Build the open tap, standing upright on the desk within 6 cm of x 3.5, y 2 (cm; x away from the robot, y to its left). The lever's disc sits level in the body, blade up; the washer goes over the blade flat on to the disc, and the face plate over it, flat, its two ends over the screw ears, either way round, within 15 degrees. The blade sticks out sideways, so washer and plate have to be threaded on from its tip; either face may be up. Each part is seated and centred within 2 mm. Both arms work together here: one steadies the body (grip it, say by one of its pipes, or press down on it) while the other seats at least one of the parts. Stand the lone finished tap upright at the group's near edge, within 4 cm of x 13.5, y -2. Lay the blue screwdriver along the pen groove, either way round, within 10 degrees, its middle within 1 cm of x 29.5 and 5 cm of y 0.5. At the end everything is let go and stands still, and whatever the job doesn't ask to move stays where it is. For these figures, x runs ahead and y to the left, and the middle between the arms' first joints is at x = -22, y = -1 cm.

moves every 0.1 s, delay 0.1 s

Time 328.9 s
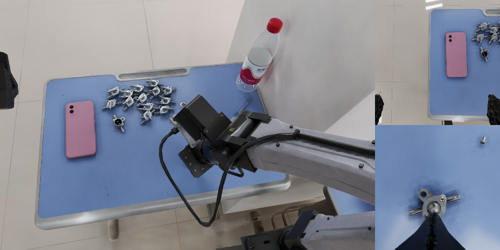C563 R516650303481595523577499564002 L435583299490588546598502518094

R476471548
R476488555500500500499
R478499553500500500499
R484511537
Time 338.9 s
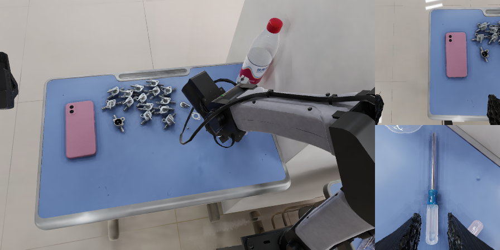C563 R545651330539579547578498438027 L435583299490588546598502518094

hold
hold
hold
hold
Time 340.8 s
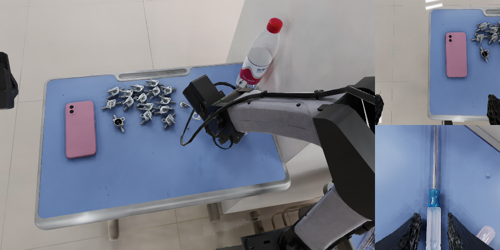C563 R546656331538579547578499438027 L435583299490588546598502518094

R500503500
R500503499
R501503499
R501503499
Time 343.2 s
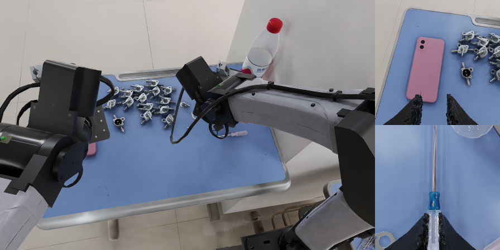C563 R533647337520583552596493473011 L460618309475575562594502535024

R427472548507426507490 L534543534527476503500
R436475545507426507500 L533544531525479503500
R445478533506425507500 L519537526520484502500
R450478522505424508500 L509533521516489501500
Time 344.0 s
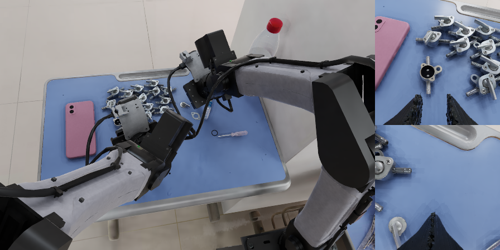C563 R517653349473589538581500558000 L477645318460562568587502549024

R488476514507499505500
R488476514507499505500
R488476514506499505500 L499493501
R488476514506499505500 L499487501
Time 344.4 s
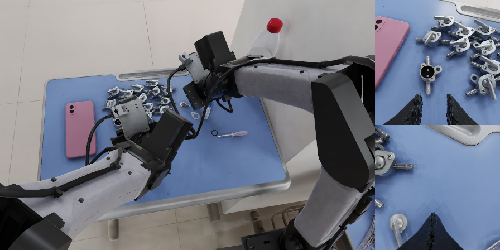C563 R517653349473589537581500559000 L477645318460562568587502549024

R490478512506499505500 L496486502502497502500
R493485506504499504500 L492486502504495503500
R495490503503499503500 L487502503506494503500
R496491502503499502500 L484516505507493504500
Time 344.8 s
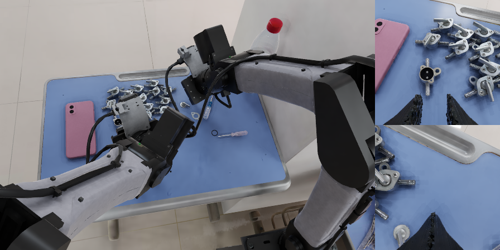C563 R515650351471587540581500559000 L477644318460562568587503549024

R497491502503500502500 L484524506506493503500
R498492502 L483525505504494503500
R499494501 L487511507505495502500
L490501507506496501500
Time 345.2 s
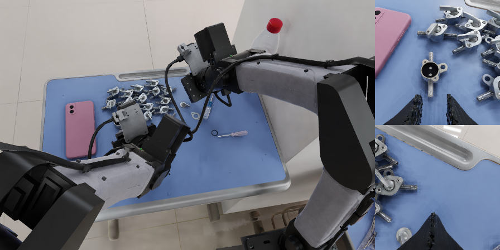C563 R514648352469585542581500559000 L475652319457560567585503552024

R501502499 L490498503505497502500
R501503498 L489498501503497503500
R501503498 L488500498501497504500
R501503498 L488500498501497504500
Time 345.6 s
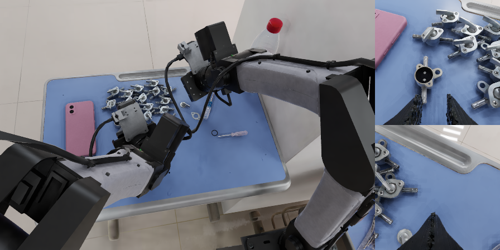C563 R514647353469585543581500559000 L475652321458558569585499553024

R502503499 L488500498501497505500
R502503499 L490500498500498504500
R501503498 L494500498500499503500
R501503498 L497499499
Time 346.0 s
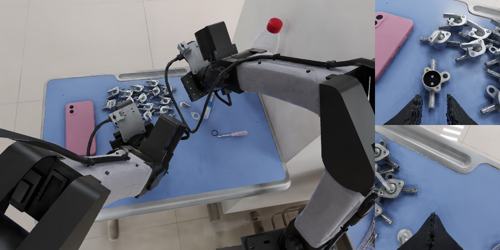C563 R514647353469585543581500559000 L473652321455557569584501554024

R501503498
R501503498
R501503499
R501502499
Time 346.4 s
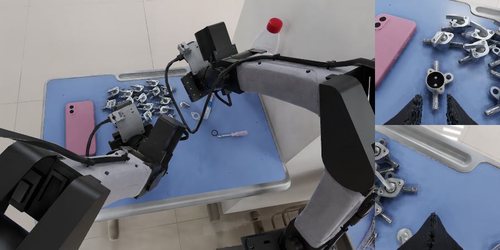C563 R514648353469585542581500559000 L472652320454556569584503555024

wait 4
L500502501
L499504501
L499508502
L498513503
L499514503
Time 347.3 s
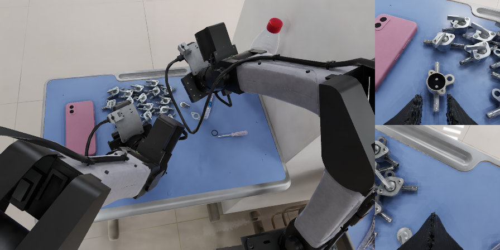C563 R514648352469585542581500559000 L471652321453556569584502555024

L499511503
L502506503
L503504502
L503504501
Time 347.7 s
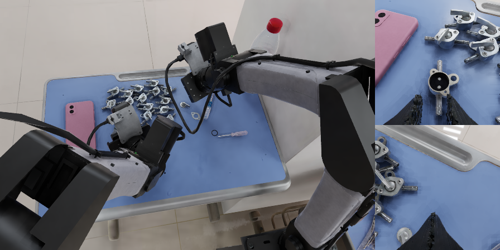C563 R514648352469585542581500559000 L470655321453555569583502555024

L502505500
L502505500
L502505500
L502504500
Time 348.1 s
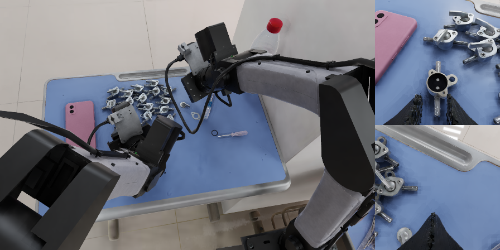C563 R514648352469585542581500559000 L471655322453555569583502555024

L502503500
L502502500
L502501500
hold
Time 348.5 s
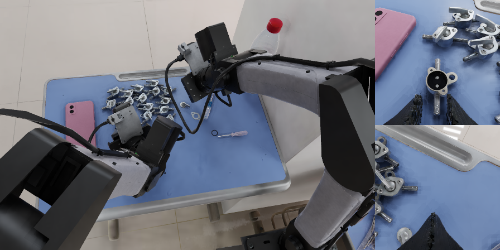C563 R514648352469585542581500559000 L471656321453556569584502555024

hold
hold
hold
L500500500500500500476
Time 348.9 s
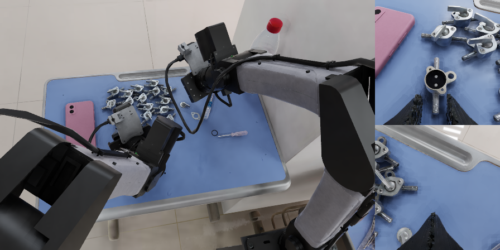C563 R514648352469585542581500559000 L471656321454556569584502554024

L500500500500500500476
L500500500500499500492
hold
hold
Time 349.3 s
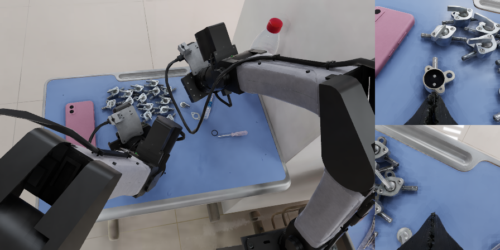C563 R514648352469585542581500559000 L471656322454556569584502554004

hold
R506499499500511500528 L500495499499501501497
R512497498501522501528 L501489498497502501497
R523494487503539501519 L509477499498511500497
R527486479507552501500 L517464500499520499497
R528476472511560501500 L531462493502540498497
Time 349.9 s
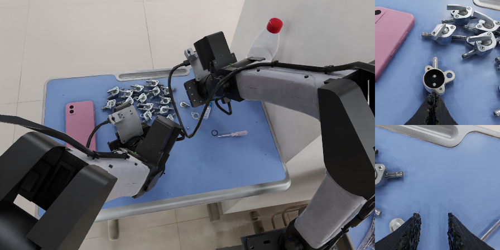C563 R519651348480587545592500540027 L472654321457557569586503551004

R529473472513564501500 L539470484503555499497
R529482475511558500500 L544485472502567500497
R530491476509552499500 L550488471504574499497
R525504487506536497500 L552485471507576497497
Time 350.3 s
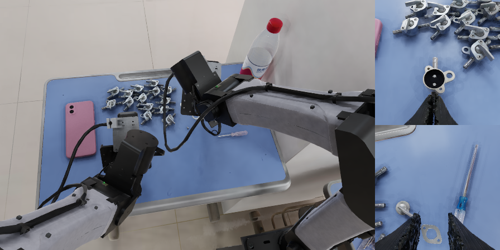C563 R522646339505583556599501489027 L477650312492563578600503508004

R517512497505523497500 L553481469510577495497
R513517504503512496500 L549479476512570494497
R510519504501506495500 L544480480514564494497
R508513504501503495500 L536492488512547496497
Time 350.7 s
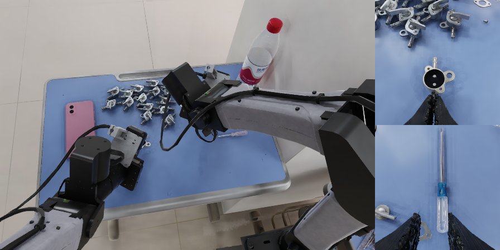C563 R525649336517581555595502467027 L485651304540562567587499450004

R509509503501502495500 L529500500511532496497
R508506502501502495500 L524501506510520496497
R508505501501502495500 L517498513511511496497
R508504501501502495500 L512499507507507497497
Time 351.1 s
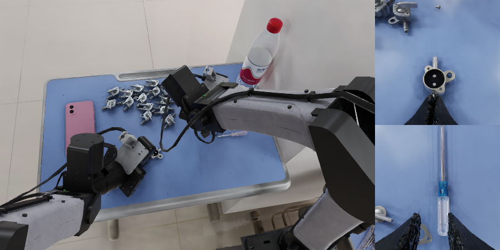C563 R525651337517581555594502467027 L491655302559560554569497428004

R508504501501502495500 L509501501503505498497
R508504501501502494500 L507500497501504499497
R508504500501502494500 L506500496500504499497
R507503500500501495500 L506500496500504499497
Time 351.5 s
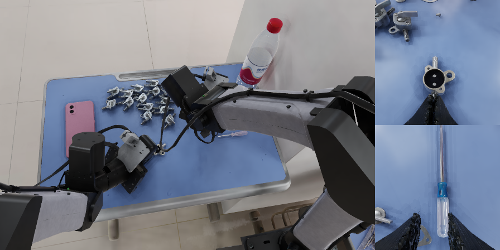C563 R526652337519581556594501466027 L492656304561557556568499427004

R505501500500501497500 L506500496500504499497
R504500500 L506500496500504499497
R502501499 L506500496500504499497
R501501499 L505500496499503499497
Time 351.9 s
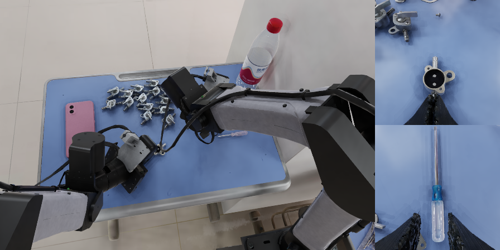C563 R527652337522580556594499465027 L492656304561557556568500426004

R501501498 L505500496499503499497
L505500496
L504500497
L502500498
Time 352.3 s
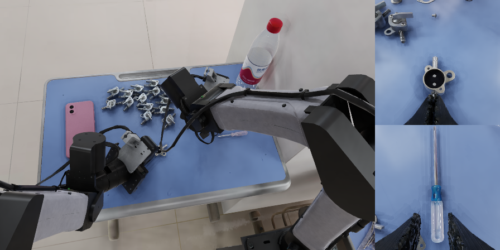C563 R527652337522580556594499465027 L493656303562556554566500425004

hold
hold
hold
hold
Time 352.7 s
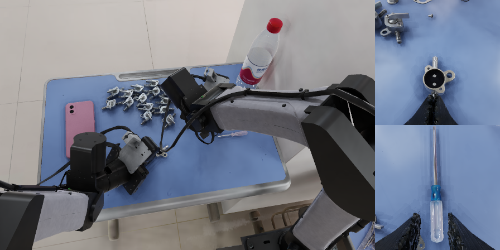C563 R527652337522580556594499465027 L493656303563556553565499424004

R499501500
R500502501
R501505502500498500500
R502508503
R503511503500496500500
R502512506500496501500
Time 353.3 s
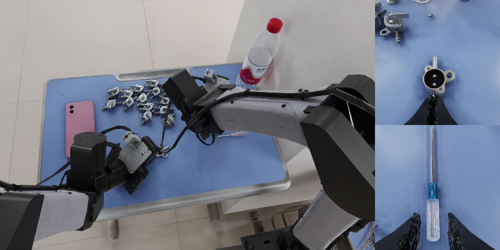C563 R528653336523580555594497466027 L493656303563556553565499424004

R500509508501496502500
R497507508501497503500
R495504507501497503500
R495504505501497503500
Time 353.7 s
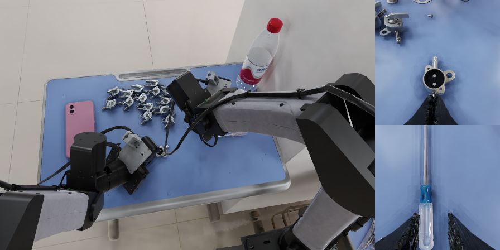C563 R530655337523580556594496467027 L493656303563556553565499424004

R496504504500498503500
R496504503500498503500
R497504503
R497504503
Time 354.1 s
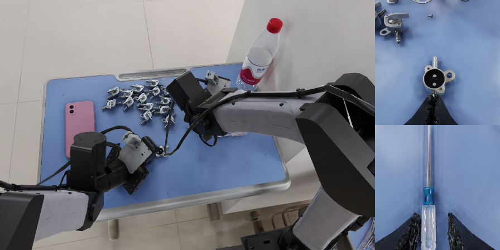C563 R529655338522580556595497468027 L493656303563556553565499424004

R497503502
R498503501
R498503500
R499503499
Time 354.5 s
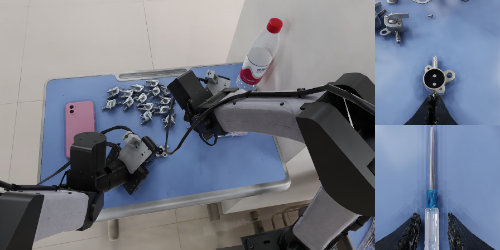C563 R529656338520580557595498469027 L493656303563556553565499424004

R499503499
R500503498
R500503498
R500503498
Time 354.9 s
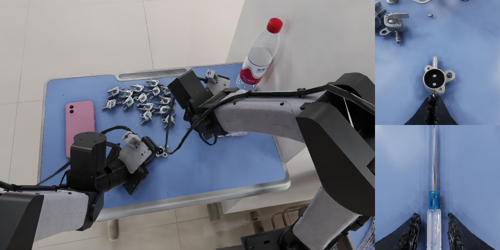C563 R529656339519580557595499469027 L493656303563556553565499424004

R500503498499500499472
R500503498499500499472
R502502497499500498490
R503502497499500498490
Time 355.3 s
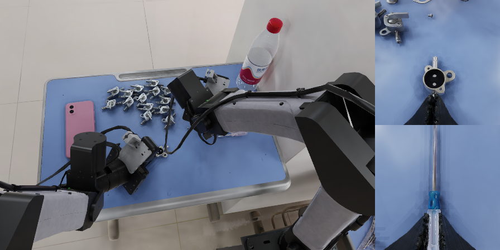C563 R528656339518579558595501470011 L493656303563556553565498424004

R503502496499500498490
R505497494497500497490
R507492492496500496490
R503477494496496496490
R500461496496493496490
R486452506498479498490
R471444521503467503490
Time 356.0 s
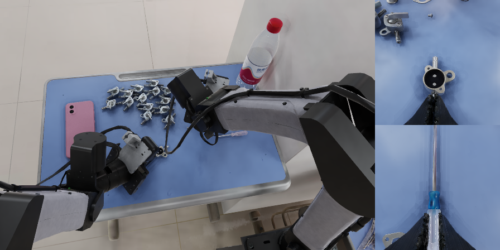C563 R529655337519583553597494475011 L493656303563556553565498424004

R459448534507451506490
R451454540508440507490
R448461542509433509490
R445462541509430510490
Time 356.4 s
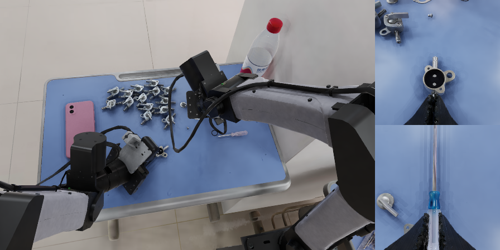C563 R523650341495587549598496517011 L493656303563556553565498424004

R448467536509429511490
R452474528508428510490
R460478517505428509490
R465480509503429509490
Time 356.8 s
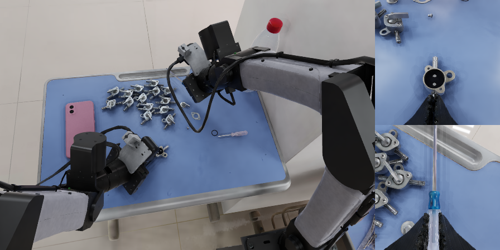C563 R513648352461586534570504572011 L493656303563556553565498424004

R468479506501431509490
R471479503500433509490
R473485507501444508490
R477492507501455507490
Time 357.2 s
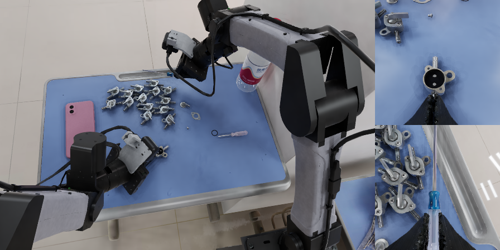C563 R504647362444583503513505599011 L493656303563556553565498424004

R482502505500471506490
R486508506500484505490
R490506499499492504490
R491501500500496504490
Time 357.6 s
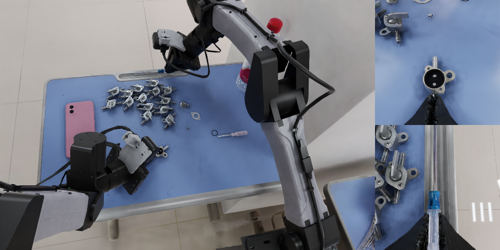C563 R498653368443582489484503599011 L493656303563556553565498424004

R491492501501498504490
R492492501501499503490
R493491501501499503490
R493491501
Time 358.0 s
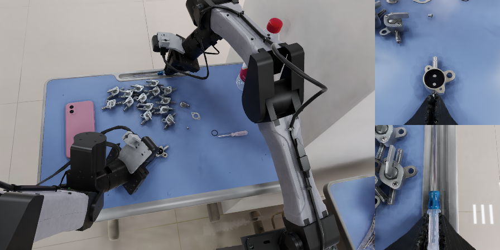C563 R498655368443581488483503598011 L493656303563556553565498424004

R493491501
R493491501
R495491500
R496491500
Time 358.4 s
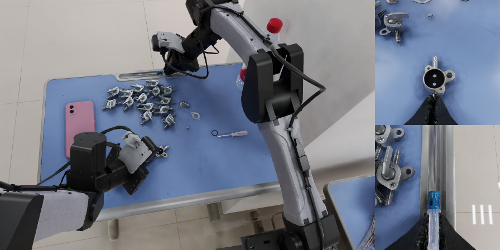C563 R497655368442581488483502599011 L493656303563556553565498424004

R497492499
R498493500
R499496499
R499497500
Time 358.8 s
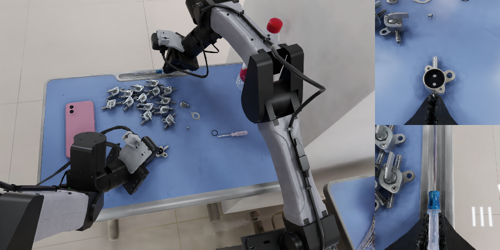C563 R497654368441580488483502598011 L493656303563556553565499424004

R499497500
R500497500
R500497500
R500497500
R500497500
R500497500
R500498500
R500498500
R500498500
R500498500
R500498500
R500498501
R500497501
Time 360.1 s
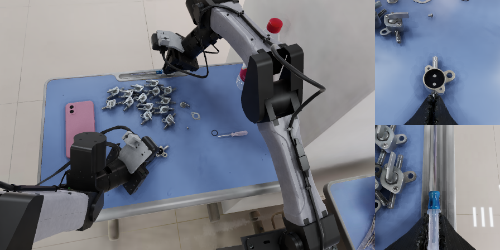C563 R497654368441580487483503598011 L493656303563556553565499424004

R499496501
R499496501
R499498502
R498498502
R497501503
R496503504
R495504504
R495505505
R495507504
R496509503
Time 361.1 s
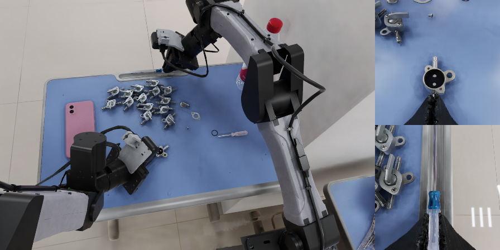C563 R496653369440579489483501598011 L493656303563556553565499424004

R497512500
R497514499
R497514499497500499525
R498514499497500499525
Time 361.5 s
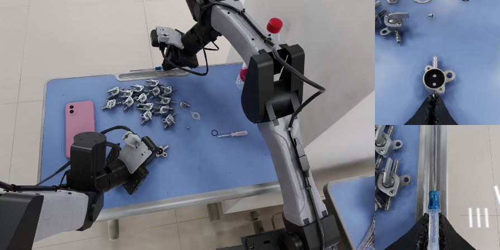C563 R496652370440579490483499598013 L493656303563556553565499424004

R498515498497500499519
R501517495495500498500
R502513495496500498500
R501507497
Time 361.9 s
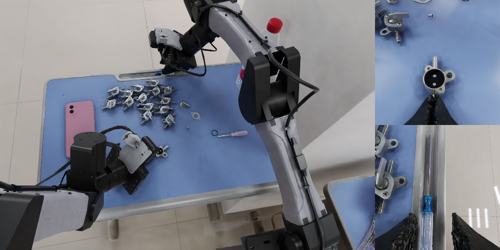C563 R495654370440579489482500598034 L493656303563556553565499424004

hold
hold
hold
hold
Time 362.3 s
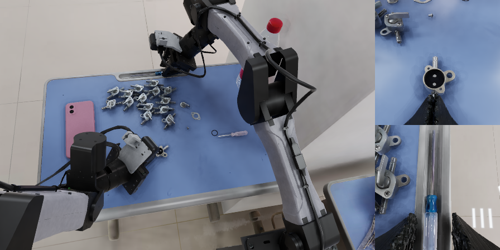C563 R495655369440579487482502598034 L493656303563557553565499424004

hold
R502495500
R504491498499501499500
R505476503501502501500
R506460508504504503500
